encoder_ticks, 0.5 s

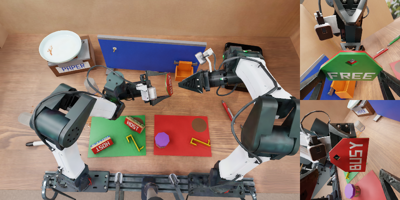R joints -4 100 77 -71 -69 -44, 316 -124 218, 5 93 -36, 61 -31 -73, 94. L joints -26 108 41 71 53 34, 320 -57 193, 18 -98 4, -79 -17 -59, 81. Camera -47 1 799, 45 0 -89, 1 -100 1
2006,3191,2921,1243,1265,1549,94,1751,3279,2510,2856,2654,2430,81

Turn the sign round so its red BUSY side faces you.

2045,3157,2858,1397,1257,1670,95,1751,3279,2510,2855,2654,2430,41
